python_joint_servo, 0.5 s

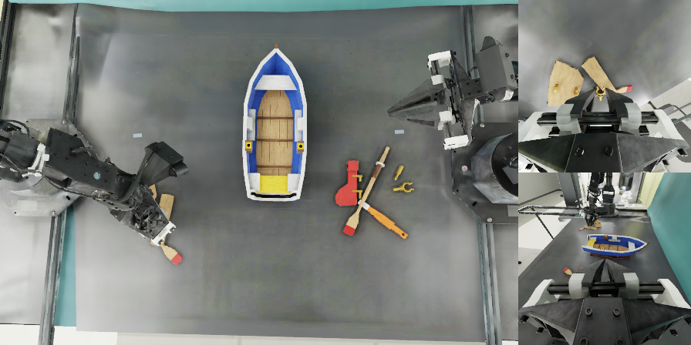R joints -59 -36 72 87 60 -123, 72 -212 175, -13 93 -34, 99 14 2, 2. L joints -16 -5 56 -23 32 -48, -112 233 24, -25 -9 -96, -59 -77 23, 19. Camera -149 -8 816, 18 3 -98, 2 -100 -3
right.servo_j([-1.026, -0.627, 1.262, 1.514, 1.052, -2.139])
right.gripper.move(0.002)
left.servo_j([-0.274, -0.080, 0.969, -0.405, 0.566, -0.843])
left.gripper.move(0.019)

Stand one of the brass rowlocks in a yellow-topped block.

right.gripper.move(0.003)
left.servo_j([-0.275, -0.168, 0.928, -0.346, 0.671, -0.924])
left.gripper.move(0.000)
